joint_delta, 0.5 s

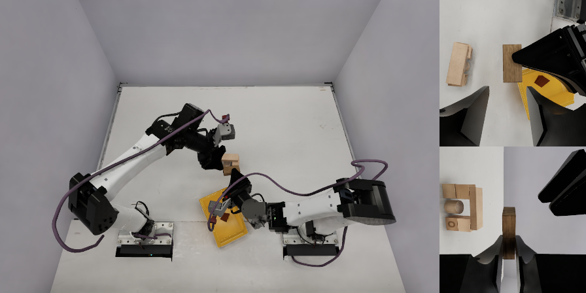R joints 86 79 20 42 51 -67, 174 -23 168, 81 56 -19, 21 2 98, 15. L joints -38 80 71 -44 39 29, 201 30 221, -2 -77 -63, -97 -14 21, 49. Camera -169 29 963, 50 0 -87, 0 -100 0

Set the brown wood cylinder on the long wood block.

R500500495520497491485 L469489459543465459501
